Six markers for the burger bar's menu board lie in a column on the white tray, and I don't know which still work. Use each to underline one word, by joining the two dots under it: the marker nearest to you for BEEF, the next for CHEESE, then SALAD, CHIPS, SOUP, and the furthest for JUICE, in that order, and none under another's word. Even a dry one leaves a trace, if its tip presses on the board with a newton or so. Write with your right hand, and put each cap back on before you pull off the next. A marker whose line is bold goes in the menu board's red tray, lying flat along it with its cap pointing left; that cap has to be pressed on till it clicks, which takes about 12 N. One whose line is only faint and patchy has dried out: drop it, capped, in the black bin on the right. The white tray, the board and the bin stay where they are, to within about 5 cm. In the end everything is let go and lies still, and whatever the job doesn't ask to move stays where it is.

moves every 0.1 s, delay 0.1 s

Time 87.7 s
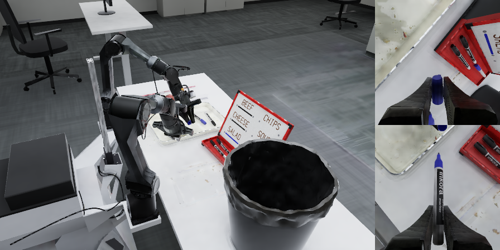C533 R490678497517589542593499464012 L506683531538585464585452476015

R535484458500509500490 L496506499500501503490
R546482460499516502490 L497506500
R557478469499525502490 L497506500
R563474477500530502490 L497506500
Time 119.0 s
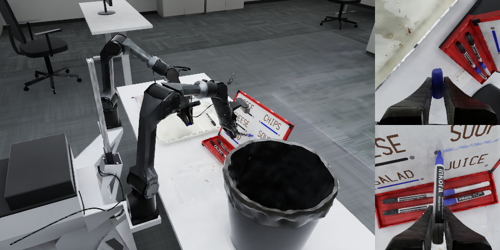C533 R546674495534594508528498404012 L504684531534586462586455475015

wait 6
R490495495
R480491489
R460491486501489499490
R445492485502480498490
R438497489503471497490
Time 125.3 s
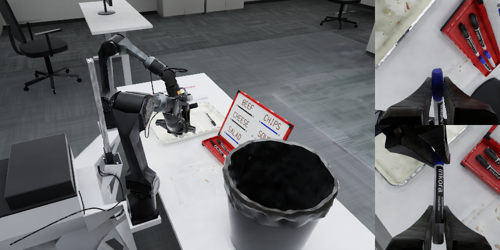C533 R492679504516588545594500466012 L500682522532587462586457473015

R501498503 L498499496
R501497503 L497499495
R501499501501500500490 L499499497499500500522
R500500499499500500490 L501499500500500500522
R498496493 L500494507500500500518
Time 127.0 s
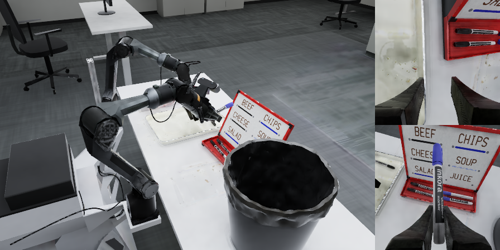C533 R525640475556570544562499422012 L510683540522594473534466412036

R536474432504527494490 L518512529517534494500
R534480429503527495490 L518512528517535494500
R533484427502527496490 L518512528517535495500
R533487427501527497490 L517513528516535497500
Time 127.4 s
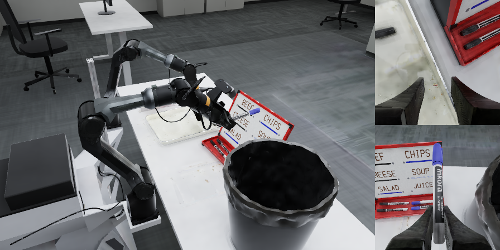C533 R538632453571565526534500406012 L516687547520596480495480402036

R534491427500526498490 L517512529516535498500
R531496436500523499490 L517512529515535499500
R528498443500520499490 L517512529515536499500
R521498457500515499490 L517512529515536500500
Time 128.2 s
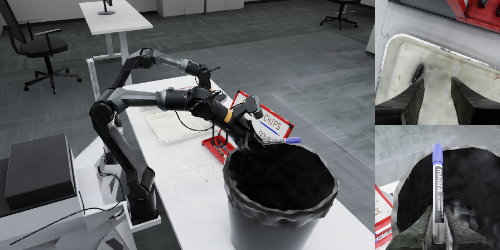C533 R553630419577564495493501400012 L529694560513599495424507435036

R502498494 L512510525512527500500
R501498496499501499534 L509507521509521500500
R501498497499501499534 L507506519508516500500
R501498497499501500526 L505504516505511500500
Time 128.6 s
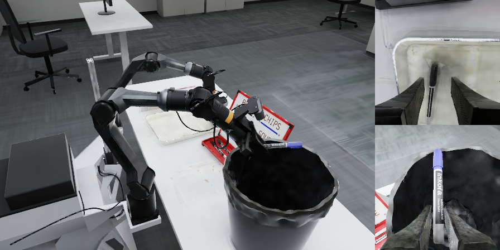C533 R554630418577563494491501400028 L533697565513599502409513462036

R501499497499500500507 L503503514504507500500
R500499498 L501502511503503500500
L500501510
L500501509
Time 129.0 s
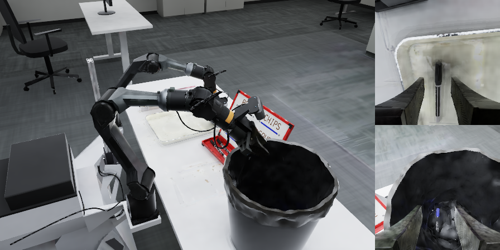C533 R554630417578563493490500400044 L534698566513599504406514470036

L500501508
L500501508
L500501507
L500501505
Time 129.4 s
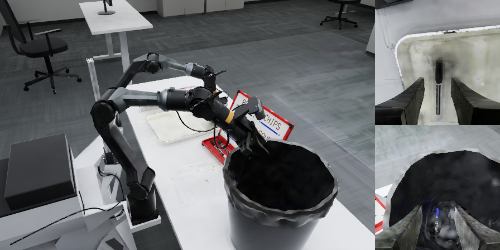C533 R554630417578563492491500400044 L534698567513599505406514470036

L500500502
hold
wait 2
R493500515500495500500 L501510498499501503500
R486500530500490500500 L502520496498501506500
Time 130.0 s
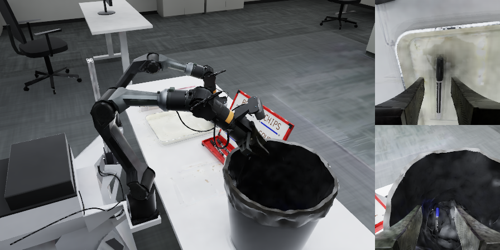C533 R554630417577563493491500400044 L534698568513599505406514469036

R475501553500482500492 L502526495497501506500
R466501568500476500492 L501528495497501506500
R460504575500473501492 L501522495498500503500
R459506576499472501495 L502517496
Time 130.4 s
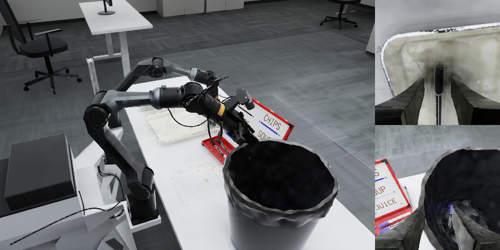C533 R547629434577563508511500401037 L535707568507600504405508470036

R458510575499472503500 L502511497
R459513572498472504500 L501511497
R457519568497472505500 L501510497
R456523565495472505500 L501510497
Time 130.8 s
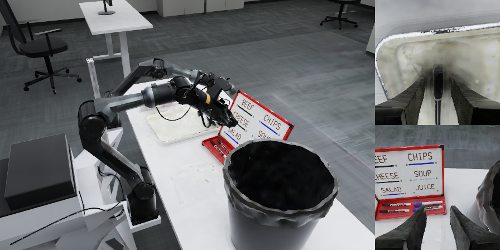C533 R535632460568565533543500410033 L534708568506600504405507470036

R452531559493473506500 L501510497499500500464
R451537553492475507500 L501510497499500500464
R449546545490477508500 L500509497499500500478
R448550539488478508500 L499509498499500501487
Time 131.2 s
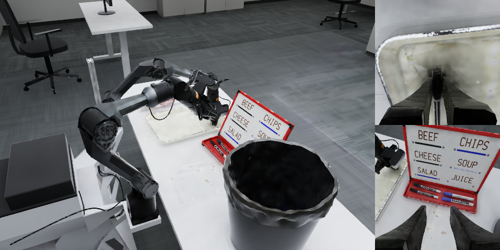C533 R520641480550572547569499428033 L535708568507600504405508470014

R448551535488478508500 L498504499499500500487
R448551534488479507500 L496498500500500499487
R454545530490481506500 L491487499500498498490
R460539526492484505500 L487475499499495497490
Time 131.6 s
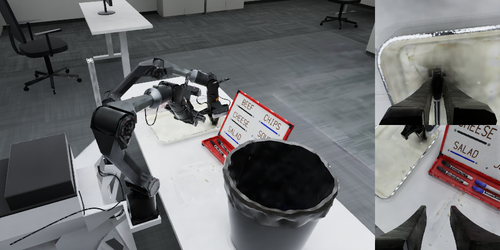C533 R502657493530583547585499448033 L535708568509600504405509470014

R470530519494488503500 L474470488496485500490
R475524515495491503500 L466465478492475501490
R482517510497493502500 L461468468489468503490
R488513507498495501500 L458474462487466505490
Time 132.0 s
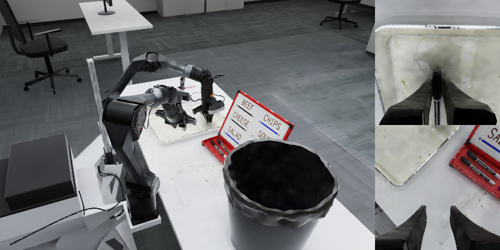C533 R493666499520588544592500460033 L526702565507600501411507454014

R493508504 L458477459486466506490
R495506502 L458479460486466506490
R496504500 L464480464487466506490
R497504500 L469481467487465505490
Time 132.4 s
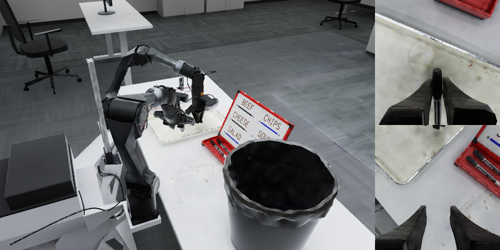C533 R491667500518588544593500462033 L513696554501599490434493425014

R497504499 L477483471487465505490
R497504499 L483485474488465504490
R498503499 L489486477488465504490
L492487479488465503490
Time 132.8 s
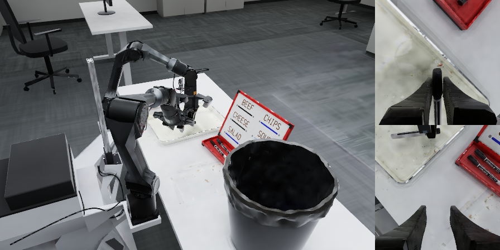C533 R491668500518588544593500463033 L505693546501598479469480407014

L493487480488464503490
L493487480488464503490
L493487480488464504490
L494487480488465503490
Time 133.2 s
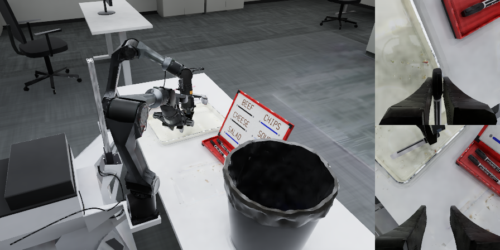C533 R491669500518588544593500463033 L503691540506595470508469405014

L494487480488465503490
L494488480488465503490
L496487480488465503490
L497486481487465503490
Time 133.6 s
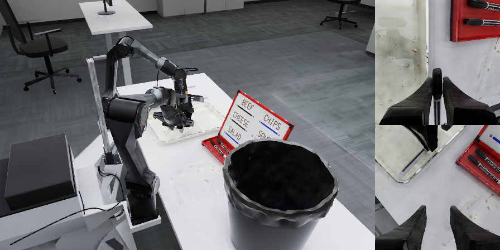C533 R491669500518588544593500463033 L501690535515592464545461419014

L501485482487465503490
L503484482487465503490
L504484484489469503490
L504485486490472503490
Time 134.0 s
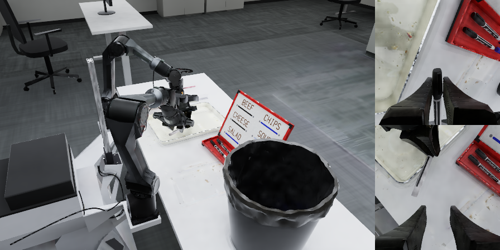C533 R491669500518588544593500463033 L501687530525589461573456447014

L503487489492479502490
L502488491494483501490
L501490494496489500490
L500491495497493499490
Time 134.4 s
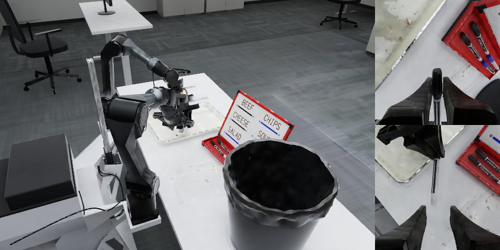C533 R491669500518588544593500463033 L502685526531587462585456470014

L499492497499497499490
L498493498
L498493498
L499493498
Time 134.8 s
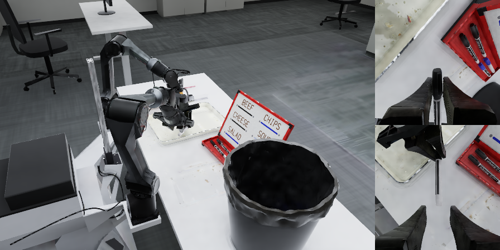C533 R491669500518588544593500463033 L502685526533587463586456474014

L499494498
L499497499
hold
hold
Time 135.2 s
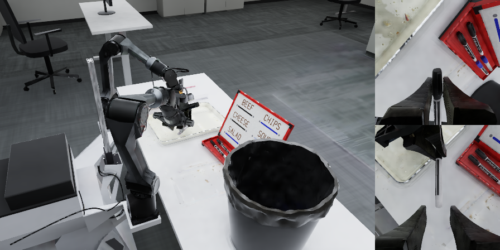C533 R491669500518588544593500463033 L502683526534586462586455474014

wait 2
R504511510
R508522519
R509530522
R508533521
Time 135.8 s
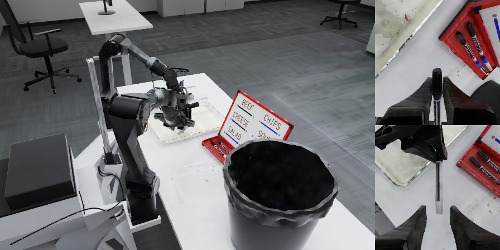C533 R492672503518588544593500463033 L502683526534586462586455474014

R506524513
R504515508
R503507503500501500491
R502504501499501500491
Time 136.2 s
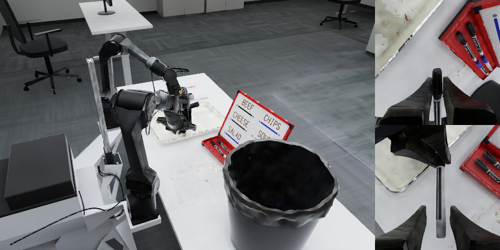C533 R493679508518588544593500463031 L502683526534586462586455474014

R502502499499501500471
R501501498499500501475
R499503495497500501488 L504499504500498499490
R497505491496500501488 L507500509501497498490
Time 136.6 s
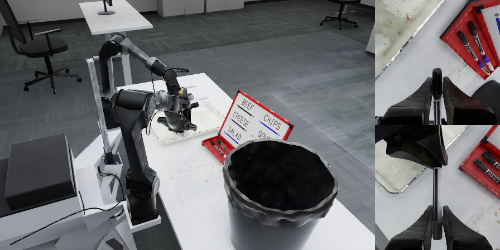C533 R494679508518588544593500462013 L502683526533587463586456474014

R495507486494500502488 L510500514502497496490
R494509481492500503490 L513500518503496495490
R493510477491500503490 L516501523504495495490
R492510474490500503490 L518501528504494494490
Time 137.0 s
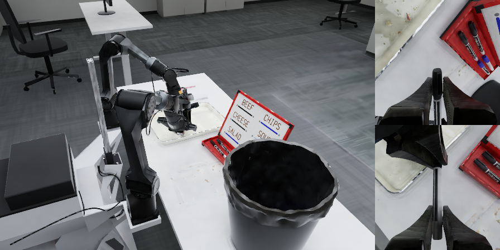C533 R493679507518588544593500462012 L502683525533586462586456474014

R491507473492500502490 L517502527503495495490
R491504472494500502490 L515503527503496496490
R491500472496499501490 L512504523502496498490
R492497477499499500490 L506504515500498500490
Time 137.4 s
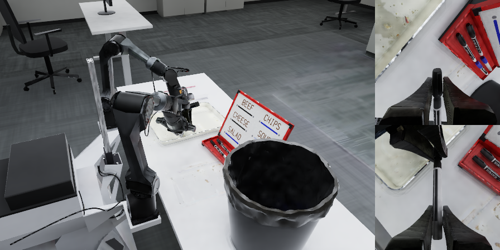C533 R492678504518588544592500462012 L503684528535586463585454475014

R503494470 L500502501
R515488465 L499502499
R531492458499507501490 L500503500
R539497456497514502490 L501503501
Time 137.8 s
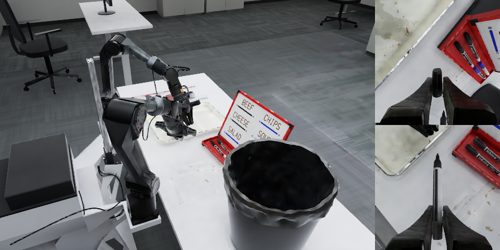C533 R494675493518588544592500461012 L504684530536586463585454475014

R547503460496522504490 L501503501
R551506464496526505490 L500503501
R554507468495528505490
R556508470495530506490
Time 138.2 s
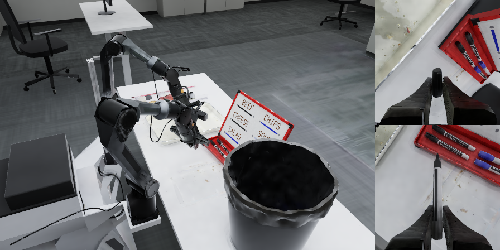C533 R509676480525590535580501440012 L504684530535586463585454475014

R558508470495531505490
R559508469495531505490
R559509469495531505490
R559509470495531505490
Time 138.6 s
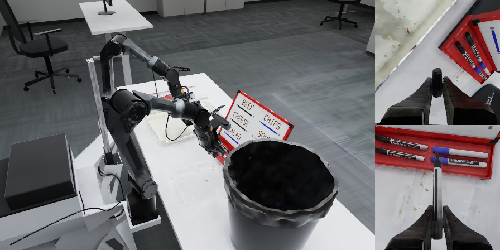C533 R527679471530593522555502416012 L504684530535586463585454475014

R552510480496524504490
R545511489497517503490
R532511498498509502490
R523510502498504501490
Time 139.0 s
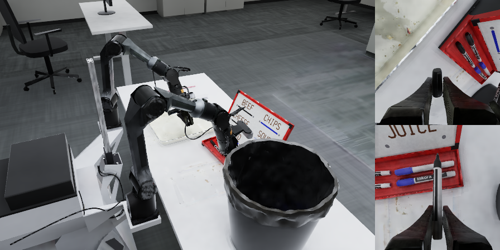C533 R543682465531595511532501405012 L504684530535586463585454475014

R515507502
R512504502
R508502501
R506501500
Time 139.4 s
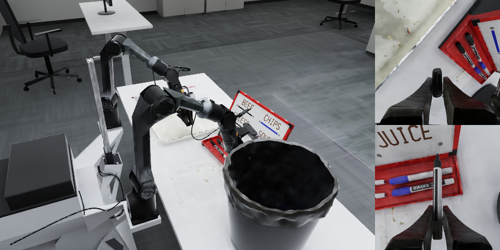C533 R547684466530595509530500405012 L504684530535586463585454475014

R505500499
R505500499
R505499499
R503500499
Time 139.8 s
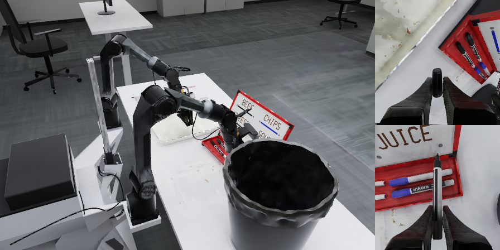C533 R548685467530595509530500405012 L504684530535586463585454475014

R502500499
hold
hold
hold
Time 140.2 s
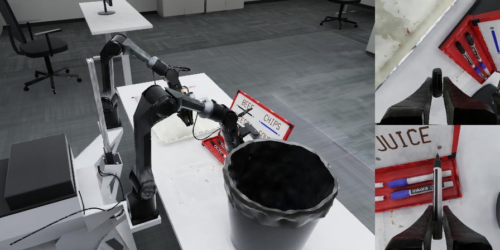C533 R549685466530595509530499405012 L504684530535586463585454475014

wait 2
R507505499
R514511499
R516512502
R513508505
R508504509
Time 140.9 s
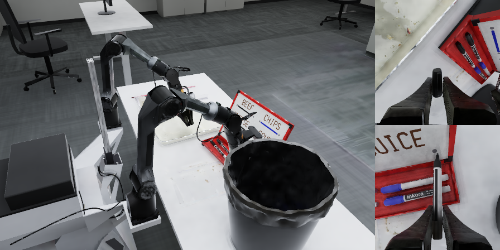C533 R552688466529595508529499404012 L504684530535586463585454475014

R504501511
R499501518
R494501523
R489500532
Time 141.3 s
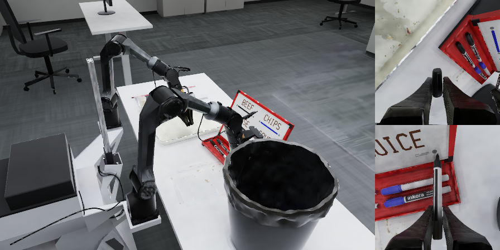C533 R552688467528596507527499404012 L504684530535586463585454475014

R485499538502497498490
R483498541502497498490
R484498541502497498490
R486498538501498498490
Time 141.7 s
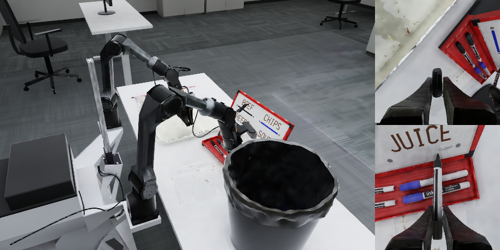C533 R547688476528596507527499404012 L504684530535586463585454475014

R488497535501498498490
R490497530501498498490
R494497523502497498490
R495497520502497498490
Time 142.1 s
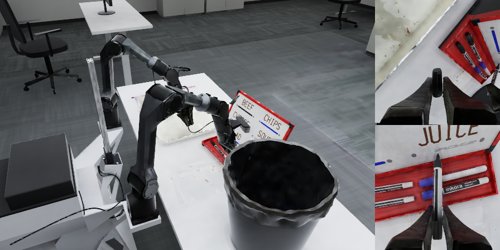C533 R543688484528596505526497404012 L504684530535586463585454475014

R496497518502497498490
R495497518502497498490
R495497518502497498490
R496497517502497498490
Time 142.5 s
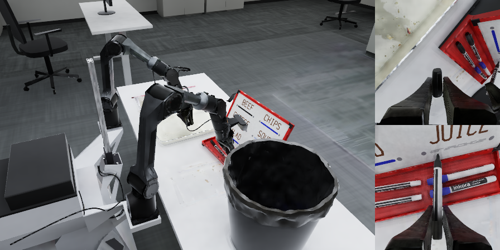C533 R541688487529596506527498404012 L504684530535586463585454475014

R496497515501497498490
R496497515501497498490
R497497513501497498490
R498498510501498499490
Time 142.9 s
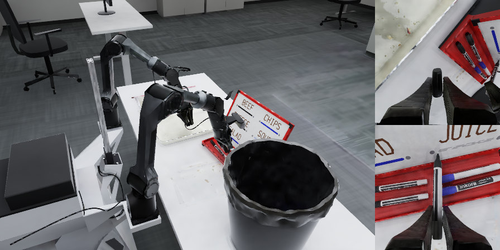C533 R540688490529595506527498404012 L504684530535586463585454475014

R500498508
R500498508501498499490
R500498507502497499490
R500500500500500500490
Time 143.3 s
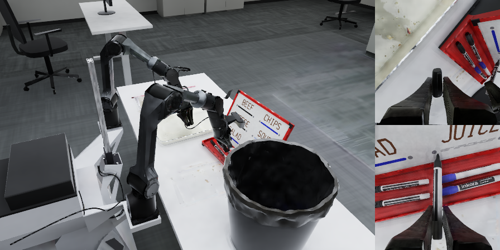C533 R540688491529596506527497404012 L504684530535586463585454475014

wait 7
R490495495
R481490490
R462485488502490498490
R448483488503481497490
R443484492504472496490
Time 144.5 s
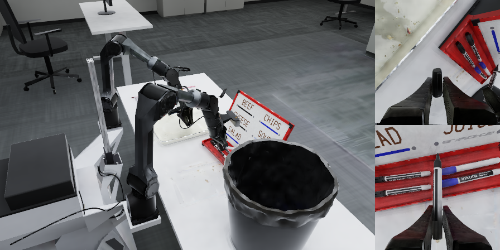C533 R533684489530595509532498405012 L504684530535586463585454475014

R443486496505468496490
R444487499506467496490
R444488500506467496490
R444488500505467496490
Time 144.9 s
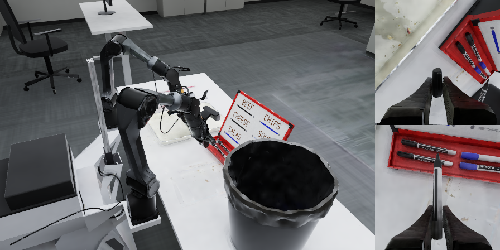C533 R516679489530592525563500423012 L504684530535586463585454475014

R444489499505466496490
R445492505505468496490
R445494511505470496490
R460501521503481498490 L500499498500501501490
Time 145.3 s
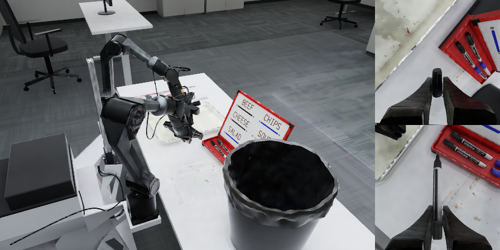C533 R498675491522589540588500452012 L504684530535586463585454475014

R475506527502491500490 L499499496
R490509525 L499498496
R499508521 L501497497
R502505514 L502497497
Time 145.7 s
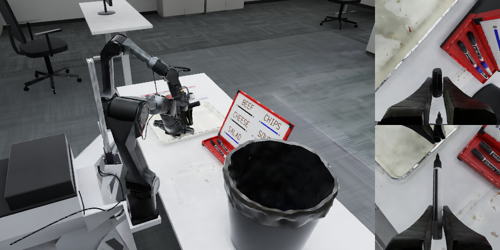C533 R491677499518588545593500463012 L504685530534586462586456475014

R502503510 L502497498
R501502505 L502497498
R500502501 L502497498
L502497498
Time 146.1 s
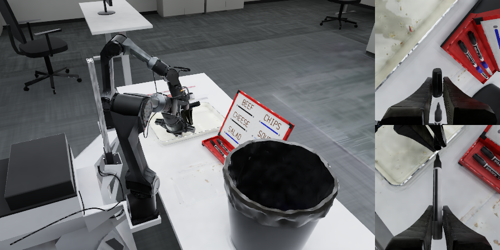C533 R492677503518587545593500463012 L504685530534586462586456475014

R499501499 L502498498
R499502498
R499502498
R499502498
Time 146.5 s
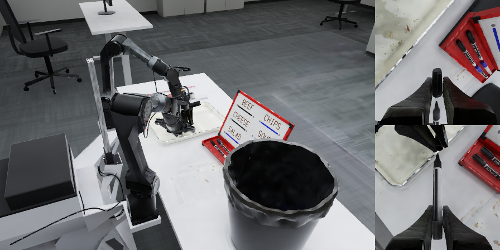C533 R492677503518587545593500463012 L504684529534586462586455475014

R499501498
R499502498
R499501499
R499501499
R499501499
R499501499
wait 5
L497501502
L494501504
L494501503
L494501501
L495499499
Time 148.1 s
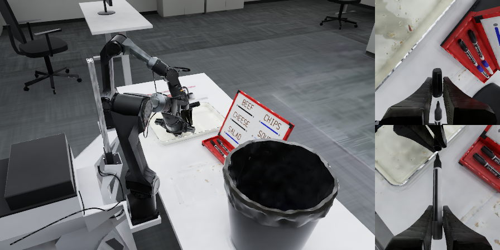C533 R492677503518587545593501463012 L503685530533587463586456474014

L496497497
L495497494
L495497493
L494497492
